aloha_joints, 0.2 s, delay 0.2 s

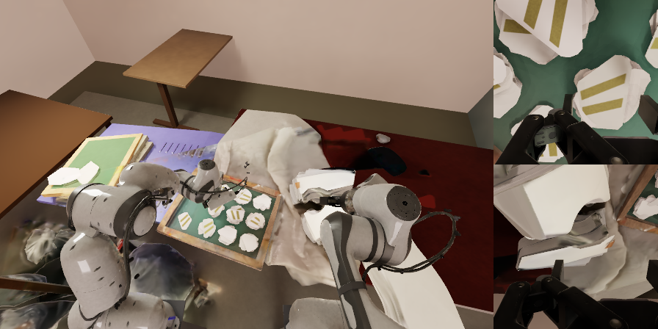R joints -4 -64 -8 -161 -2 126 -8, 348 -364 401, 49 2 -87, 2 100 3, 89. L joints -2 22 -17 -128 12 150 -62, 511 120 51, 0 -1 -100, -54 84 -1, 74. Camera -48 -64 1094, 62 3 -78, 3 -100 -1
[-0.031, 0.391, -0.299, -2.242, 0.212, 2.609, -1.080, 0.83, -0.066, -1.115, -0.136, -2.803, -0.038, 2.204, -0.140, 1.00]

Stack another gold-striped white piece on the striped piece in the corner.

[-0.037, 0.407, -0.295, -2.235, 0.220, 2.613, -1.080, 0.83, -0.066, -1.115, -0.136, -2.803, -0.038, 2.204, -0.140, 1.00]
